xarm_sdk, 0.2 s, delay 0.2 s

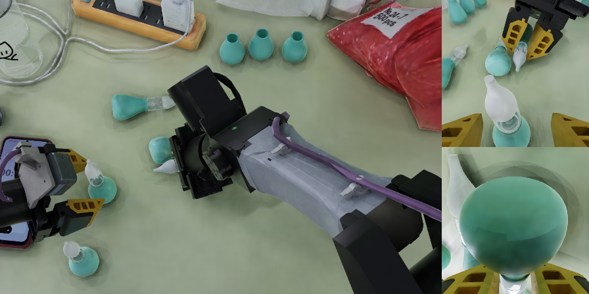R 364 51 26, 24 39 -89, -90 -24 -35, 20. L 322 179 67, 34 -85 -41, -93 -36 -1, 50. Camera 58 10 801, 39 -2 -92, -4 -100 0
right.set_servo_cartesian([364.2, 51.0, 26.1, -158.6, 17.0, -68.4])
right.set_gripper_position(179)
left.set_servo_cartesian([322.5, 178.8, 67.0, -178.0, -65.9, -70.5])
left.set_gripper_position(454)

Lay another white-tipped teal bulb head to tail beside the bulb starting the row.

right.set_servo_cartesian([366.6, 48.9, 22.3, -159.0, 16.1, -67.0])
right.set_gripper_position(144)
left.set_servo_cartesian([331.0, 172.0, 64.0, -179.0, -65.7, -71.5])
left.set_gripper_position(458)
